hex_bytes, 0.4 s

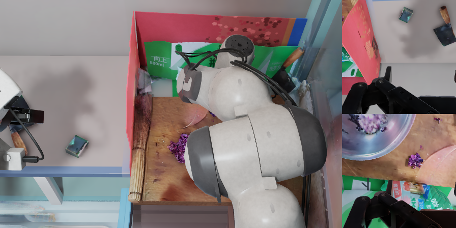R 152 1076 759, -3 97 24, -99 1 -15, 87. L -337 777 498, 5 86 50, -100 2 5, 88. Camera 1227, 0 84 55, 100 0 0

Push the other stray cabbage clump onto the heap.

7D67F58B77FC8B1805000800800800800800800000
